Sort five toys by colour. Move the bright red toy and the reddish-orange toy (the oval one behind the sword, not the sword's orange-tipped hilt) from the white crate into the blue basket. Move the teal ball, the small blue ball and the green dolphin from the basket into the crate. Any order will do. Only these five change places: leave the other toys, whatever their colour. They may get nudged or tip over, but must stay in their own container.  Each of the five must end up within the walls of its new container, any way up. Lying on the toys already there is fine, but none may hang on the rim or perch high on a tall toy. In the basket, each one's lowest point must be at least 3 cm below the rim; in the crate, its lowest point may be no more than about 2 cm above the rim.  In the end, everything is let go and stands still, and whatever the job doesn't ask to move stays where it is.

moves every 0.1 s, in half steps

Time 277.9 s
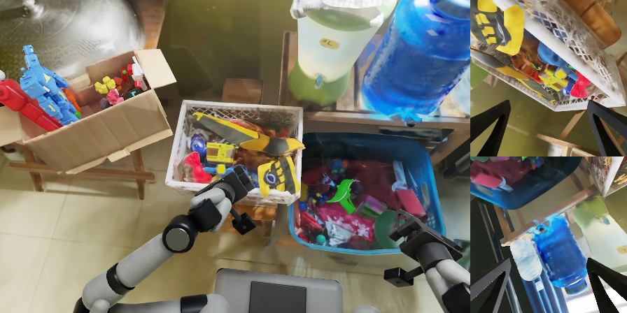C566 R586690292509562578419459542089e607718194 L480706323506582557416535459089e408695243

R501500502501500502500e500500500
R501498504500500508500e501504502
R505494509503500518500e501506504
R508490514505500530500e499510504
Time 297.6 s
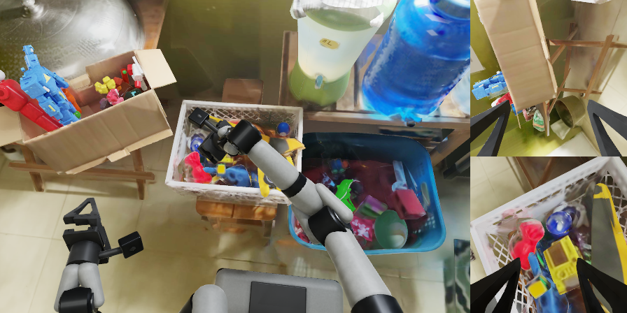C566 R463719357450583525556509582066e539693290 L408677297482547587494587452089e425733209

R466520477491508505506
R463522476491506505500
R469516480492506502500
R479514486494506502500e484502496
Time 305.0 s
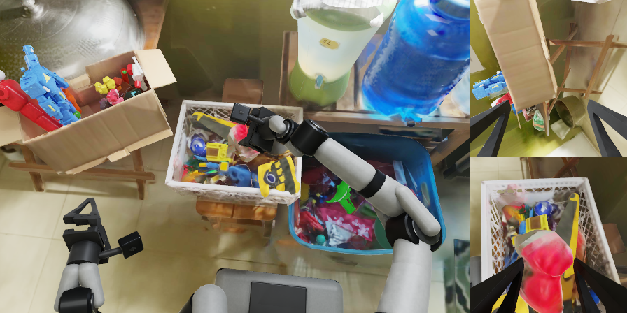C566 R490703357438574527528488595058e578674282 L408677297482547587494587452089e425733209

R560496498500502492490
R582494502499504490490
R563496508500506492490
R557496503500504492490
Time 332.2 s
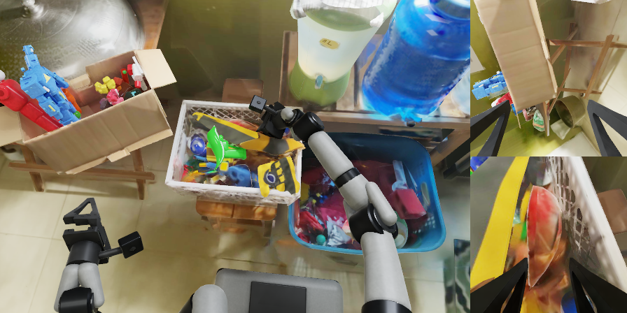C566 R502739383443578525538498593048e562689289 L408677297482547587494587452089e425733209

R470548497
R476540497
R481534499
R488524502
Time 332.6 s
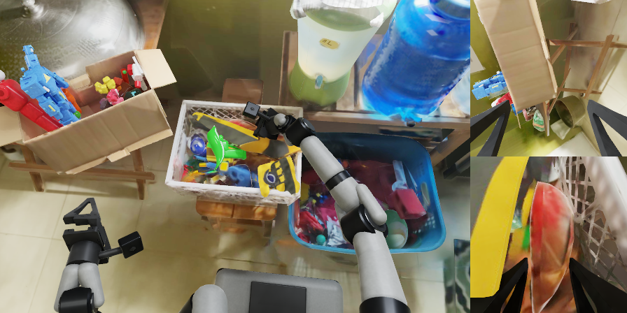C566 R498746382443578524537499593048e559693289 L408677297482547587494587452089e425733209

R492516500
R496508501499500498495
R501504502499500498495
R500500500502500499490
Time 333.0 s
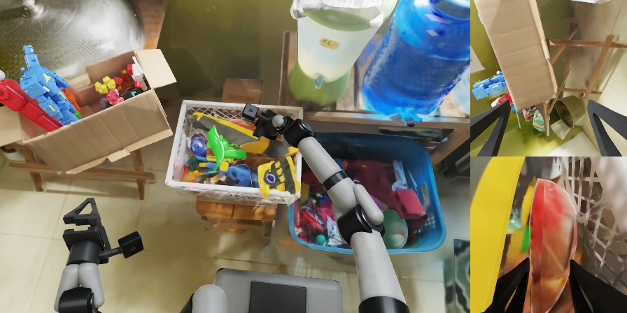C566 R497748382443579524537499593043e557693290 L408677297482547587494587452089e425733209

R500498500502500499490
R501500502501500498490
R502502501499502498490
R502504499500500500495
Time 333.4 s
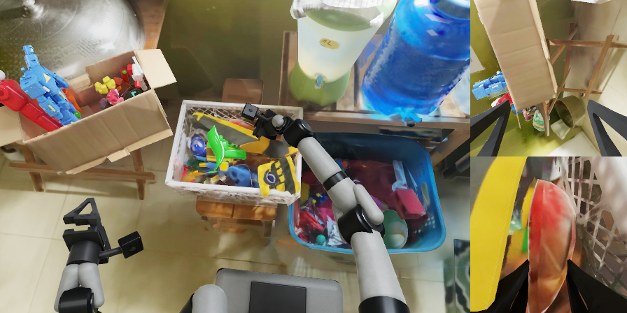C566 R497748382443579524537499593038e558693290 L408677297482547587494587452089e425733209

R500502500500500500495
R504494501500500500495
R506488500500500500505
R517476501
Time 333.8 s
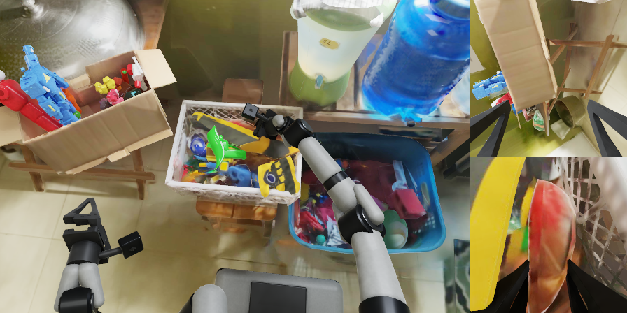C566 R498747382443579524538499593038e558693289 L408677297482547587494587452089e425733209

R525462499
R530442497
R534432494
R538420495504500499500
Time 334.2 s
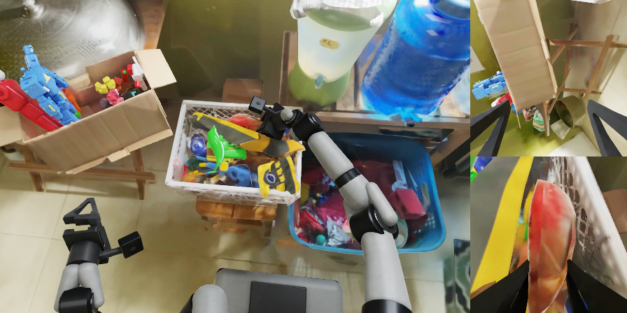C566 R503736382443578524538499593038e564689288 L408677297482547587494587452089e425733209

R540412494508500498500
R534410496512500498500
R532414496514500498500
R525438499510502499500
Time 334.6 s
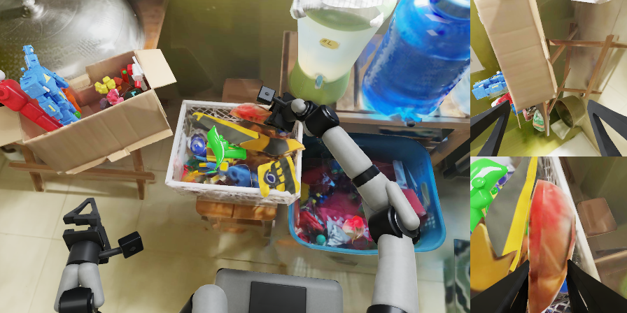C566 R509720381444577530537491592038e572683286 L408677297482547587494587452089e425733209

R519456501508502498500
R508478500
R502486501
R500492500
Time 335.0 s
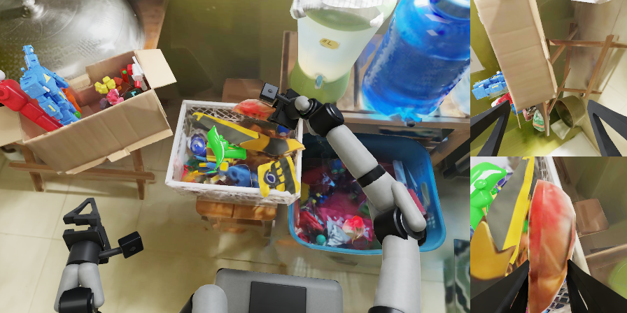C566 R511717381445577532537489592038e573681285 L408677297482547587494587452089e425733209

R500494500
R500494500
R500494500
R500494500
R500494500
R500496500
hold
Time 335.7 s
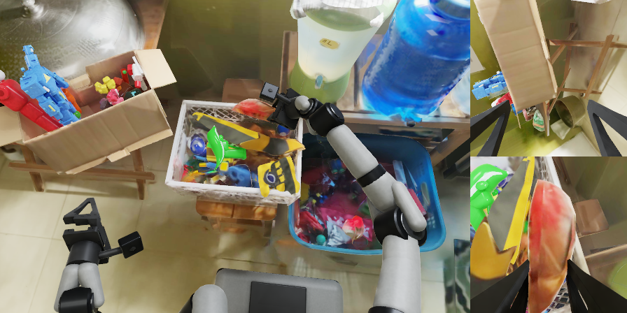C566 R511716381445577532537489592038e574681285 L408677297482547587494587452089e425733209

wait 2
R515500500500502500500
R527500498498504501500
R555504496496508501500
R571506493496508499500
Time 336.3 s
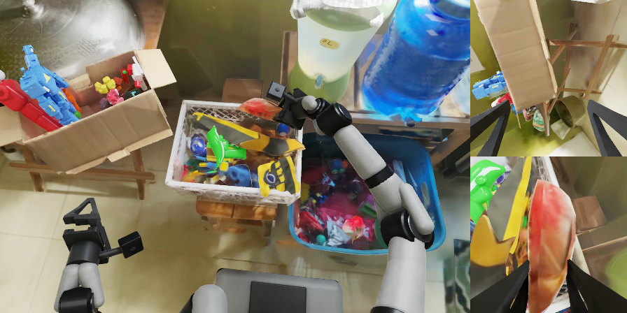C566 R517715380445577533540489591038e578680283 L408677297482547587494587452089e425733209

R570506496496508499500
R569510494494508500500
R568508490494508502500
R574506490494508502500
